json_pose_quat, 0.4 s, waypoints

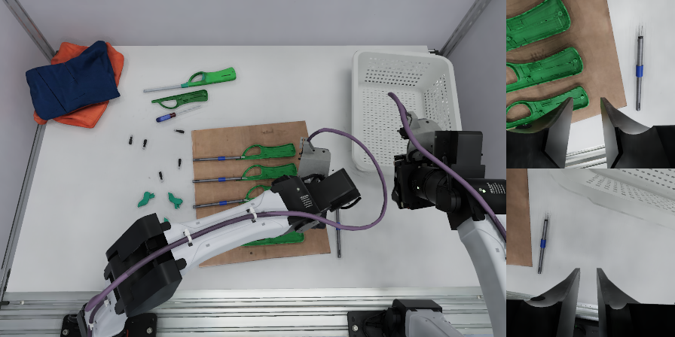R 256 -305 167, 48 8 -87, 16 -99 1, 20. L 232 -120 80, 42 -19 -89, -19 -97 12, 26. Camera 10 10 870, 39 -2 -92, -1 -100 1
{"right": {"position": [0.256, -0.305, 0.167], "rotation": [0.018, -0.964, -0.080, -0.251], "gripper": 0.020}, "left": {"position": [0.232, -0.120, 0.080], "rotation": [0.080, 0.968, -0.080, 0.223], "gripper": 0.026}}

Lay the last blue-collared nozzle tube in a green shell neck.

{"right": {"position": [0.229, -0.389, 0.182], "rotation": [-0.045, -0.954, 0.163, -0.247], "gripper": 0.018}, "left": {"position": [0.226, -0.186, 0.061], "rotation": [0.065, 0.969, -0.018, 0.239]}}
